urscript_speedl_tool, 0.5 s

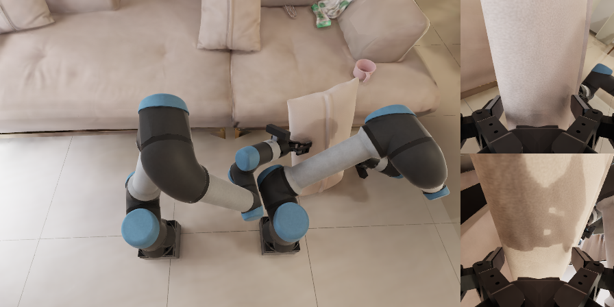R 482 922 515, -93 -28 24, -12 -38 -92, 85. L 267 813 497, 79 37 49, 61 -40 -68, 85. Camera 1140, -1 88 47, 100 1 0

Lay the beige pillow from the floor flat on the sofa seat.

speedl(in_tool([0.004, -0.006, -0.014, 0.01, 0.00, 0.00]), a=5) # right
rq_move(159) # right
speedl(in_tool([0.005, -0.002, -0.016, 0.00, 0.01, 0.00]), a=5) # left
rq_move(164) # left
